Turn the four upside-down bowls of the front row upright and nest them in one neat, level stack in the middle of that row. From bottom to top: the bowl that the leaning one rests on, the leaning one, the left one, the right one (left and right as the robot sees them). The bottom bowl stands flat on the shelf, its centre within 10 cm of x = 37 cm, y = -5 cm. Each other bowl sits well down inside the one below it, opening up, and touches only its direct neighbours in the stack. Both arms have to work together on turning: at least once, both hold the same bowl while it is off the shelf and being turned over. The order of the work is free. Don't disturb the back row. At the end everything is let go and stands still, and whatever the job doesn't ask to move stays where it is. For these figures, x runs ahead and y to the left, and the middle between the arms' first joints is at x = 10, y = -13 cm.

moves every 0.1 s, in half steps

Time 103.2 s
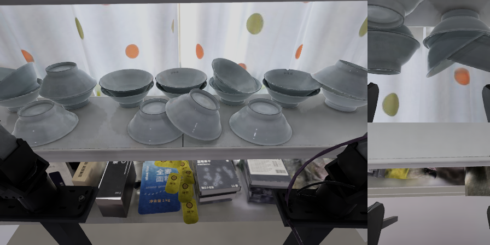C535 R647548331505555583600497496087 L353549343504588548400502505087

L514502508502504504492
L529506518503508510492
L553508533506514516495
L569500544509520529500
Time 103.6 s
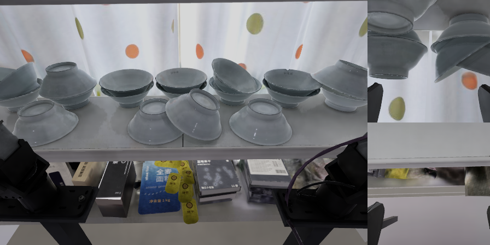C535 R647548331505555583600497496087 L358553345505588548400502508080

L563490545511520530500
L561492546514520532500
L560498550517522532500
L566502555520524531500
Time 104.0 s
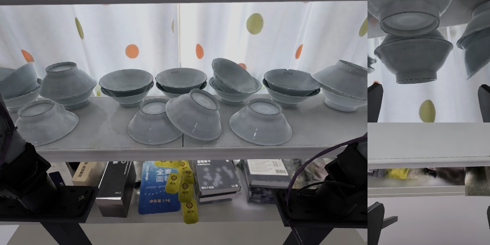C535 R647548331505555583600497496087 L370555351500587549403489520080

L567498558520526534500
L564496558523524533500
L561496556524522532500
L560496553524522532500
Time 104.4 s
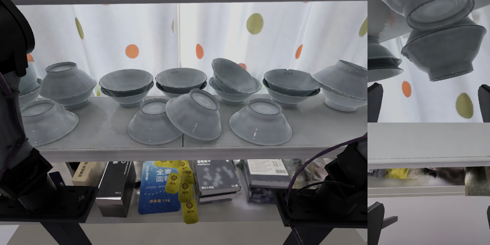C535 R647548331505555583600497496087 L383558358496584555409475532080

L560494553526524533500
L556494550525522530500
L557494548525522530500
L557496548526522533500
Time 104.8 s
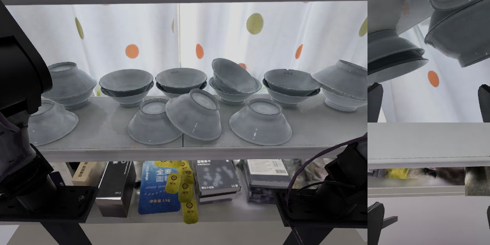C535 R647548331505555583600497496087 L396561364495578562418461542080

L549494542524518532500
L548494539524518532500
L547494541526518533500
L542492537525516530500
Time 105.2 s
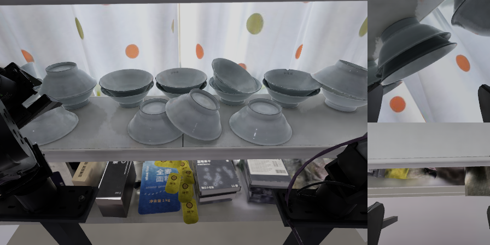C535 R647548331505555583600497496087 L409564369497572569431449551080

L543490536527514531500
L546486535530514534500
L538484532528512530500
L540482531531512529500
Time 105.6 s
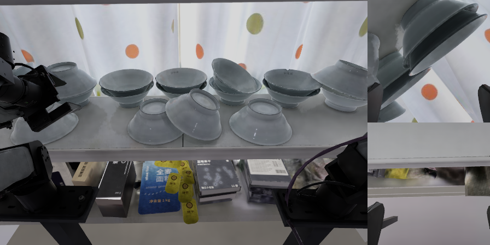C535 R647548331505555583600497496087 L420567371500566575447437556080

L544478531532512530500
L542478527532510528500
L544474524536510526500
L543472523539510525500
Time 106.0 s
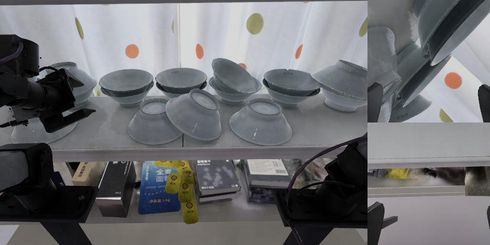C535 R647548331505555583600497496087 L431569372503561580463427557080

L541470522535508523500
L546468518536508521500
L550464516539508521500
L548466512539508518500
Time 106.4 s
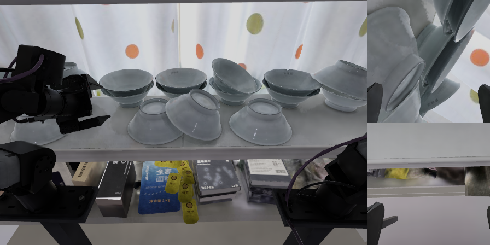C535 R647548331505555583600497496087 L443572370509554583482418555080

L547464509541506515500
L551464507542504513500
L555466502539506511500
L556468498537504510500
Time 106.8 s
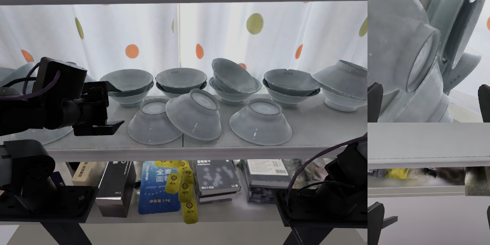C535 R647548331505555583600497496087 L454573367515546588498411546080

L554468497536500508500
L564472489537504507500
L539468501530496499500
L538468498531494495500
